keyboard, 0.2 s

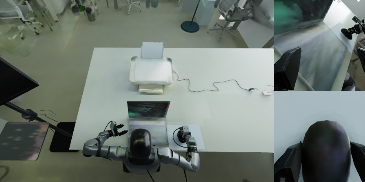R 369 1172 266, -4 90 44, 100 4 1, 64. L -105 1059 290, 89 22 40, 45 -58 -68, 79. Camera 1204, -1 86 51, 100 1 0

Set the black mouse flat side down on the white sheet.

R> f4 x41
